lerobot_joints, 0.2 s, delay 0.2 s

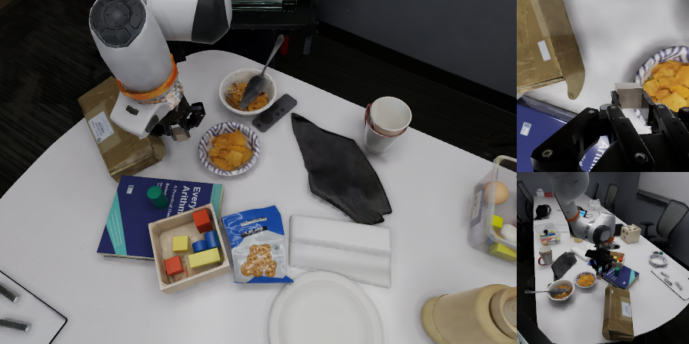R joints -2 30 0 -123 -3 144 -17, 520 -17 122, -17 -2 -99, -28 96 3, 27. Camera 922 167 732, -45 -2 -89, -2 100 -1
{"j1.pos": -2.3, "j2.pos": 29.5, "j3.pos": 0.5, "j4.pos": -123.1, "j5.pos": -2.7, "j6.pos": 143.8, "j7.pos": -17.3, "grip.pos": 31}

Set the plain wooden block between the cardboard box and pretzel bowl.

{"j1.pos": -2.7, "j2.pos": 23.2, "j3.pos": -0.2, "j4.pos": -136.9, "j5.pos": -3.8, "j6.pos": 152.6, "j7.pos": -17.6, "grip.pos": 0}
